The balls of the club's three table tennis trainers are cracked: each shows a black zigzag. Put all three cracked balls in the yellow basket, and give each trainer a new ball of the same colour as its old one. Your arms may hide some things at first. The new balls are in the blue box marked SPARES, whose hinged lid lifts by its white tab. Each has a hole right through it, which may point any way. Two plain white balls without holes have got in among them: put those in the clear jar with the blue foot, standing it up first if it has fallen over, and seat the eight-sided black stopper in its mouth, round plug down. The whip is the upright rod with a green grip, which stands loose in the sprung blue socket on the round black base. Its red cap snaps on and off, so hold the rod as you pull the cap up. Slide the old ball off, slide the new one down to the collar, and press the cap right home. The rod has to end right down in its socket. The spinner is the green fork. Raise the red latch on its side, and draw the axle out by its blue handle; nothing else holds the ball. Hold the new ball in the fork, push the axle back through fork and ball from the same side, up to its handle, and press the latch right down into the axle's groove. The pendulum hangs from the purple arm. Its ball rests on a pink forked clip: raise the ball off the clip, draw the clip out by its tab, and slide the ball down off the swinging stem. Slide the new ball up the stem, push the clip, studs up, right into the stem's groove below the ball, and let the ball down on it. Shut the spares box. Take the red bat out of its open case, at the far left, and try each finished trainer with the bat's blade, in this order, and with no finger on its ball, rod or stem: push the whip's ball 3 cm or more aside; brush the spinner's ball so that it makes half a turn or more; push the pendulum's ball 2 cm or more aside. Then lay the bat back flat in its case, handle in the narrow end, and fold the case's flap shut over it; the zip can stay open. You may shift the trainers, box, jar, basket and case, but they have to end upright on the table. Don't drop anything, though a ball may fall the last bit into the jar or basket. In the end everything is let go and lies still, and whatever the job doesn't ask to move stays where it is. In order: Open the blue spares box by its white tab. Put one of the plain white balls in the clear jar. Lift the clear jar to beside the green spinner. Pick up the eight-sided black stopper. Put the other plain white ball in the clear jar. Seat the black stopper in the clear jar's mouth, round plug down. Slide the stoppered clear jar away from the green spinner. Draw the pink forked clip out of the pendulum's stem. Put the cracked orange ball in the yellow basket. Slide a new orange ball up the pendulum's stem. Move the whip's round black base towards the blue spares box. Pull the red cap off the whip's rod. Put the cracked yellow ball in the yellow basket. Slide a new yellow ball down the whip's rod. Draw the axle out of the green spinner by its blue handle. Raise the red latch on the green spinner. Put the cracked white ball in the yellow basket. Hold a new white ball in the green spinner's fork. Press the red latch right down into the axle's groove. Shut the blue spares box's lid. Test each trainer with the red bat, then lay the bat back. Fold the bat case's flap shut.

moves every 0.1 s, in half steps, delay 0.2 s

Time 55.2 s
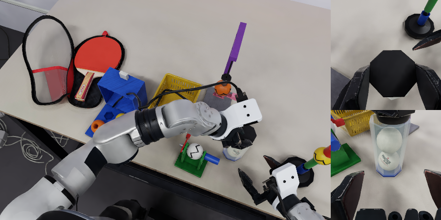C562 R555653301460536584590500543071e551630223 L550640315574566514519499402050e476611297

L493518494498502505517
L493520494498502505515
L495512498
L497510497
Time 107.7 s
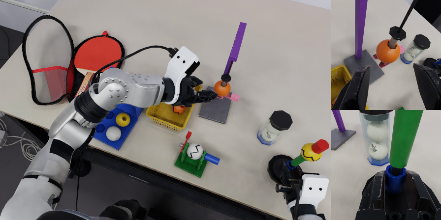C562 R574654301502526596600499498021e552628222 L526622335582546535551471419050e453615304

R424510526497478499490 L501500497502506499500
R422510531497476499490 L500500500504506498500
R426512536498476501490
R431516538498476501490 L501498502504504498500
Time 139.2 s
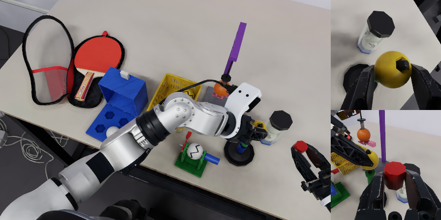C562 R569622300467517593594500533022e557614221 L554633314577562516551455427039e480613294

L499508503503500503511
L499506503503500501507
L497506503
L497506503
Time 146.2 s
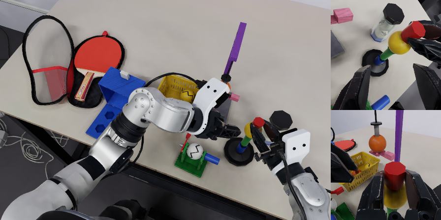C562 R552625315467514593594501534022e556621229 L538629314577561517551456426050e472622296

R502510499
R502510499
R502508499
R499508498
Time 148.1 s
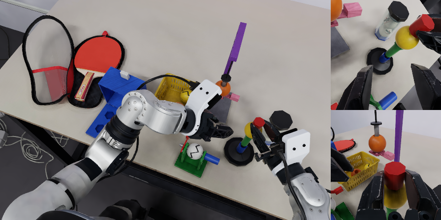C562 R552625315467514593594501534022e556621229 L533632316578559519550458424043e468626295

R503500501498500501519 L443520519533502490488
R502500499498500501519 L444522521533502490488e406528488
R502498499500500500515 L446520522531500490488e410520486
R501468506513500499500 L451524509533502490488
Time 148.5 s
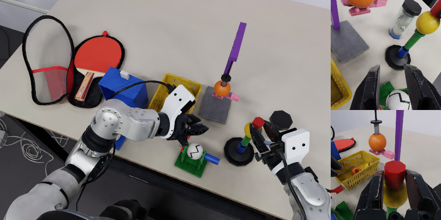C562 R552630314467521592594504533038e556621229 L520638320582550529548470417023e453634293

R501470506513500499500 L452532500534504487489
R500478504508500499500 L455528503530500489492
R505484487 L468528493534500487494
R508488470 L474540481538500487495
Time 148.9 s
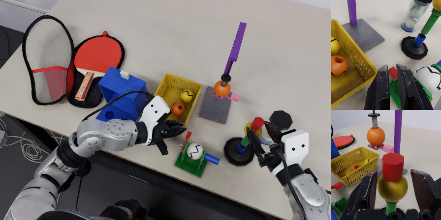C562 R552627315467517593594502533040e556620228 L511646321584541535546481413006e437639286

R508492470 L478534486533500491500
R504494465504494498500 L493524484532502492500
R505498458505492496500 L500528480530500493500
R501510460509486485495 L497530484521498497500
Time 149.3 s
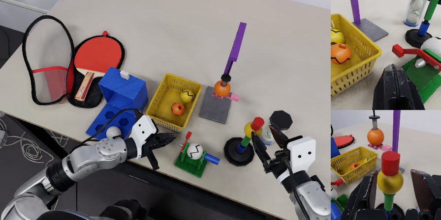C562 R554626310467516593594500534040e556619224 L508651318587529541544492411000e430643277

R489516472512480477495 L499512494513500499500
R483526481515476469500
R483538481511476466500 L497504499
R479544483511474466500 L497504499
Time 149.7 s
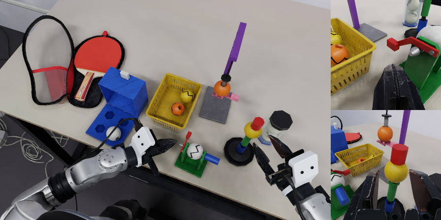C562 R553627304459514590589487543035e556620221 L508655316587524543545498411000e429644273

R481546482510474465500 L497504499
R481548482510474465500 L497504499
R481544482512474464500 L497504499
R479544483512474464500 L498502501
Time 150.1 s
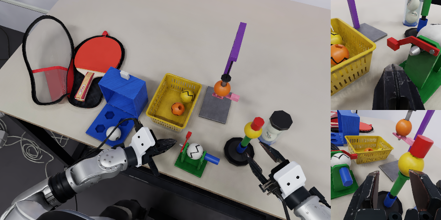C562 R549634302448517584577467555035e554623223 L508655316587524543545499411000e429644273

R479544483510474465500
R476544482510474465500
R479544483510476469500
R485534487505482478500
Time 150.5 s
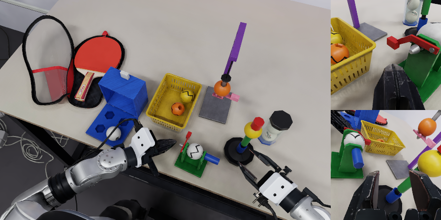C562 R545639300440522576558447562035e553626226 L508655316587524543545499411000e429644273

R488530488504484480500
R488526488503486483500
R486526489504486485500
R487526491502488486500
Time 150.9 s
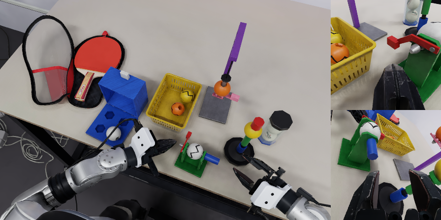C562 R543643298435527571544437564035e552628228 L508655316587524543545499411000e429644273

R490518493500492491500
R490518493500492491500
R490518493502490490500
R488522492503490488500
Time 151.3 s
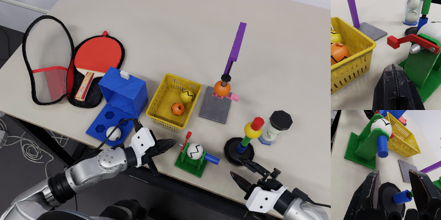C562 R542646297433530568536432564035e552629230 L507655316587524543545499411000e429644273

R490518493500492491500
R494514496
R497510497
R497508497
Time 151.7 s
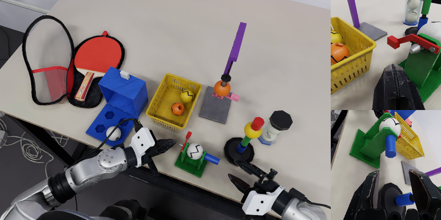C562 R541647296432532566529429564035e551629231 L507655316587524543545499411000e429644273

R497508497
R497508497
R497506499
hold
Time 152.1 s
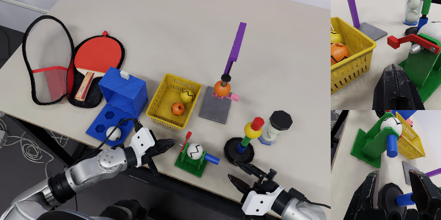C562 R541648296432533566528429565035e551629231 L507655316587524543545499411000e429644273

hold
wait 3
R491500509 L509506505500502500500
R480502518501502502500 L519512509
R468506526 L530516513500504500500
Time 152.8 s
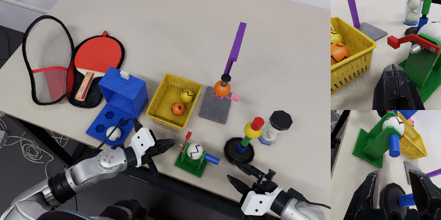C562 R540648296432532565529430565035e551629231 L508655316587524543545499411000e430644274

R463508526 L534520511500506500500
R472508520500500500500 L526516508
R476506515 L523512507
R479504512 L522506505
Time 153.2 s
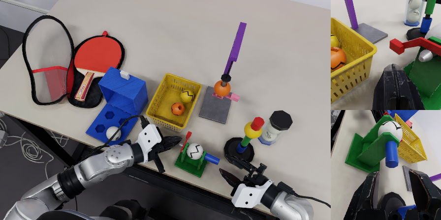C562 R535649300432531566530430564035e550631232 L512658319588523542543499410000e434645276

R478502510 L522504505
R479502507 L519502502
R486502504 L515502500
R486502504 L515500500
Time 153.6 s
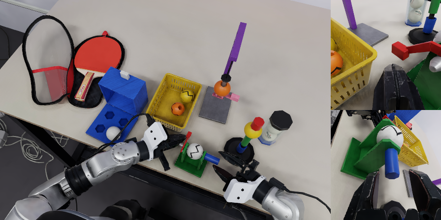C562 R532649302432531567531430564035e550631232 L515658321588524542543499410000e437645277

R485502507 L515500500
R484502507 L519500502
R489502505 L513500500
R494502501499500498465 L510500498
